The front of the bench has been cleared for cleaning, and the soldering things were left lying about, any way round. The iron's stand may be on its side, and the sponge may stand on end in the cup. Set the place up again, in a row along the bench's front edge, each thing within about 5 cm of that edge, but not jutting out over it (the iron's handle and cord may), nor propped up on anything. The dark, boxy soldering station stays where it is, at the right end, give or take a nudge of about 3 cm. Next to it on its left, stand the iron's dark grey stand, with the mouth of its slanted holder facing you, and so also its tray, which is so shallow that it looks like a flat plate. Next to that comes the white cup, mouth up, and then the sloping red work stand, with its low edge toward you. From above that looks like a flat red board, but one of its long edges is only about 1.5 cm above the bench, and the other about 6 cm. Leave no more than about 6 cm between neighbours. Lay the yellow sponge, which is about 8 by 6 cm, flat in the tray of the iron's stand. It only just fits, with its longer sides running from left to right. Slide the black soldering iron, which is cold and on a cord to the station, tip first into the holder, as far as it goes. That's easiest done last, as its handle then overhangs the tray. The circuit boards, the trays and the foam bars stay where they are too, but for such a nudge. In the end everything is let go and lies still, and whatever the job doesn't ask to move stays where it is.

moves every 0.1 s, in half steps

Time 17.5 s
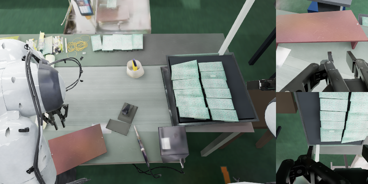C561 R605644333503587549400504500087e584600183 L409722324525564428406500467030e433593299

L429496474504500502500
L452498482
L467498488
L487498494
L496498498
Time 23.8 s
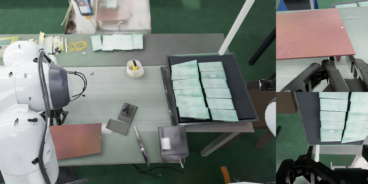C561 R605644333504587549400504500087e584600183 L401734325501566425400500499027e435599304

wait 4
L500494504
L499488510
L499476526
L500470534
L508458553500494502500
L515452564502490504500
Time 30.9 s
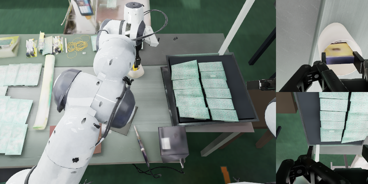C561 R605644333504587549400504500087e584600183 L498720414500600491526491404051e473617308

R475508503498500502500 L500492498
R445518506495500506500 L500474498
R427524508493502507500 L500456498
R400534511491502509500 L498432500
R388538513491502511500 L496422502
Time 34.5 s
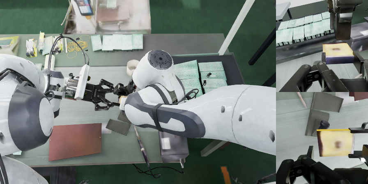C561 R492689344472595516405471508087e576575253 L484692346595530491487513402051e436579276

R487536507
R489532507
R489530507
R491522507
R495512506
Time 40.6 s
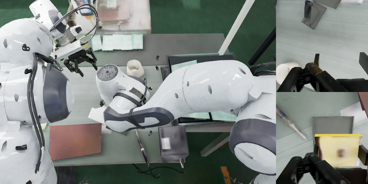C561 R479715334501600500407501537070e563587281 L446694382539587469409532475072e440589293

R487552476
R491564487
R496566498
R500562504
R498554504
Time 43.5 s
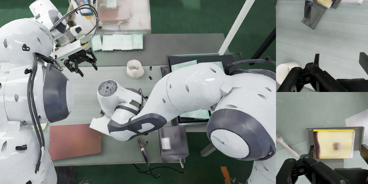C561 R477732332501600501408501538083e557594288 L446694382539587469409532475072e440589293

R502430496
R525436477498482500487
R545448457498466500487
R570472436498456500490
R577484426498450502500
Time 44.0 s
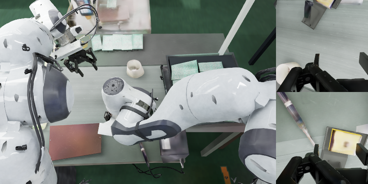C561 R486718324502600500401502512070e566583274 L446694382539587469409532475072e440589293

R580496421498448502488
R579496425500448502488
R568496437500456502476
R557498446500466502486
R538500466500476502488
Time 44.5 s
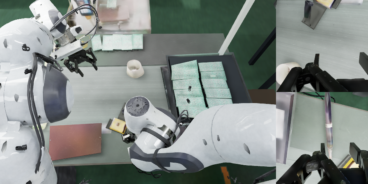C561 R503718308501600501404502472047e573575255 L446694382539587469409532475072e440589293

R525502477500484502500
R509500489500494502500
R502500496
hold
hold
R502510500
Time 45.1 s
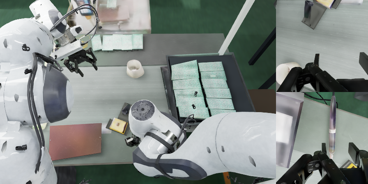C561 R505718305501600501405501467045e574575252 L446694382539587469409532475072e440589293

R502522500
R502542500
R502554502
R502556502
R502550502
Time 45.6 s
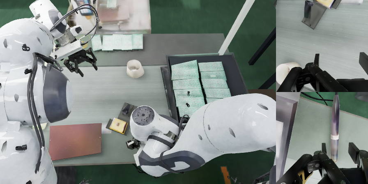C561 R506729305501600500405501468045e571578264 L446694382539587469409532475072e440589293

R500542504500500500492
R498538502500500500492
R498528502500502500494
R500516502
R500504502
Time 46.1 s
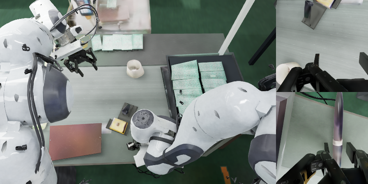C561 R506736305500600500405500468037e569581273 L446694382539587469409532475072e440589293

hold
hold
hold
R502502500502500500462
R500500500500500500462
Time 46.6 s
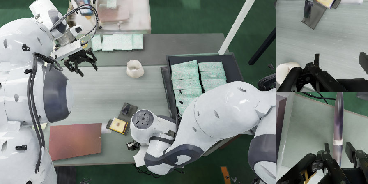C561 R506736306501600500405501468035e568581273 L446694382539587469409532475072e440589293

R500500498500500500464
R500500500500500500475
R502500500500498500483
R502500500500498500483
R502500500500500500483
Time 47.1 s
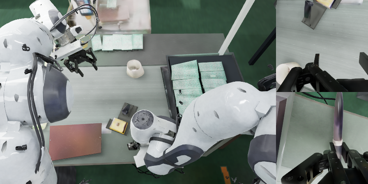C561 R506737305500600500405501468017e568581272 L446694382539587469409532475072e440589293

hold
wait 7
R500494500 L511504491504504502500
R500488500 L522510482507508505500
R500468500498500502490 L549524461515518510500
R500454496496500502490 L565532445518524514500
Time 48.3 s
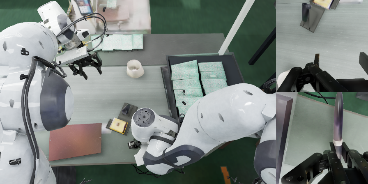C561 R507733306500600499405500469017e570579268 L453697377532590471405529487072e442585287

R517436496491502505490 L585544427526530519500
R529428493487504507490 L592546422530534522500
R545426491485504508490 L594550418532536522500
R550428490485502508490 L594548420530536522500
R555434490485504508490 L582542433526530519500
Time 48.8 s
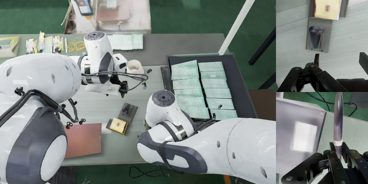C561 R518715305495599488404492473017e576574242 L478709356508599490403510524072e445577269

R561438493483504508490 L571536442524526517500
R561440493483504508490 L544524465517518510500
R561442491485504508490 L527516475511510507500
R565444491485504508490 L507504495504504502500
R567444492485504508490
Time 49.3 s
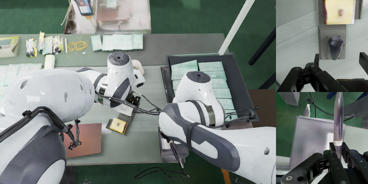C561 R536701303487596475404482481017e583575225 L487713349500600500407500536072e447576264

R567446496485502508490
R571450496487502507490
R559456497487502505490
R549464498489502505490
R530476499494500503490
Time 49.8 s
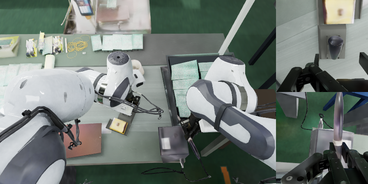C561 R550691302481592465404475486017e585577220 L487713349500600500407500536072e447576264

R522482501496500502490
R508490499
R500494500
hold
hold
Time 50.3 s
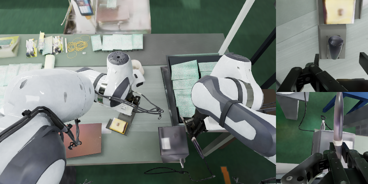C561 R553689302480591464404474487017e585577219 L487713349500600500407500536072e447576264

hold
hold
hold
hold
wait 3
L500512498
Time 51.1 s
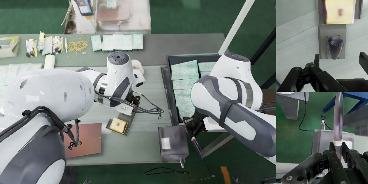C561 R553689302480591464404474487017e585577219 L487713349500600500407500536072e447576265

L500524498
L502540498500502502500
L502548498
L502542500
L500534502
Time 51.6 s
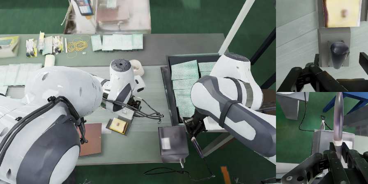C561 R553689302480591464404474487017e585577219 L487723348499600499407500537072e451579271

L500528500502500500488
L500530500502500500488
L502532500502500500491
L500532502
L500524502
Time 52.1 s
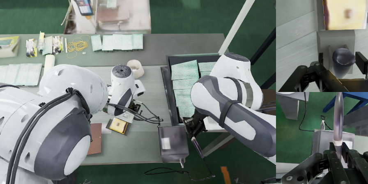C561 R553689302480591464404474487017e585577219 L487730348499600500407499537059e454581275

L500516502
L502506502
hold
hold
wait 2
L500500500500500500460
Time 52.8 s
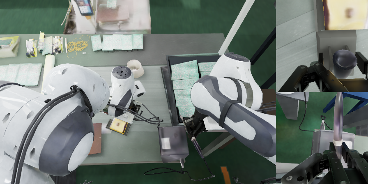C561 R553689302480591464404474487017e585577219 L487732348499600500407499537059e455582277

L500500500500500500460
L500500500500500500460
L500500500500500500460
L500500500500500500462
L500500500500500500462
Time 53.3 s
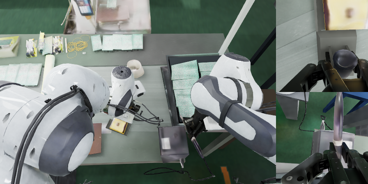C561 R553689302480591464404474487017e585577219 L487732348499600500407499537038e455582277

L500500500500500500462
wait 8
L502498500
L504494498
L519486496
L531480494
L548468487500492500490
L551462480500484500490
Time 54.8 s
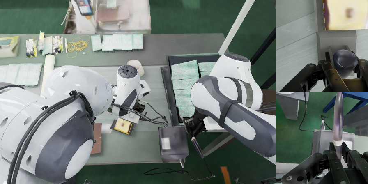C561 R553689302480591464404474487017e585577219 L494728346500600500406500533038e455581274

L551462458500476500490
L547466439500472500490
L535482422500472500490
L529490419500472500490
L520500428500474500490
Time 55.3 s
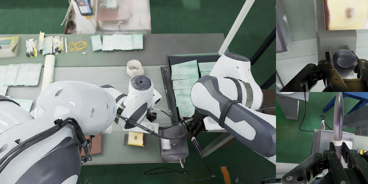C561 R553689302480591464404474487017e585577219 L505724329500600499400500509038e453577265

L517506438502478500490
L509510461502484500490
L505512476502490500490
L500504496
hold
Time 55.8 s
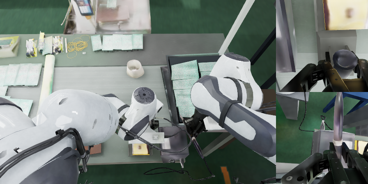C561 R553689302480591464404474487017e585577219 L506726321500600499400500498038e453577262

L502496500
L502496500
hold
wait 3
L498508500
L498516502
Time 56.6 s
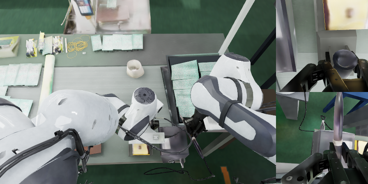C561 R553689302480591464404474487017e585577219 L507726321500600500400500498038e453577262

L498526502
L500530504
L500524502
L502514502
L502506502500500500518
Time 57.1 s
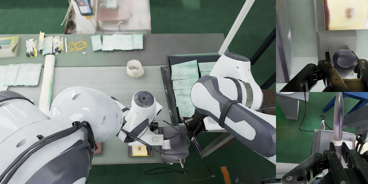C561 R553689302480591464404474487017e585577219 L506731321499600500400499498038e457578266

L502502502500500500518
L502502502500500500518
L500502500500500500511
hold
L498504500
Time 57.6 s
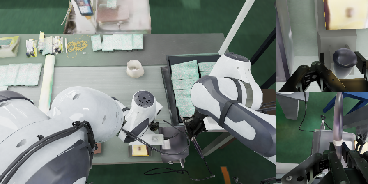C561 R553689302480591464404474487017e585577219 L506731321500600500400500498056e457578266

hold
hold
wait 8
L500492500
L500484500
L500464498
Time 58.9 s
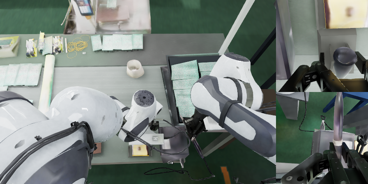C561 R553689302480591464404474487017e585577219 L506731322500600500400500498056e457578266

L498450498
R490502497 L496428498
R479506494498502498490 L496418498
R453514485495504491490 L487434539494492499500
R434520478493504489490 L478458582486484496500
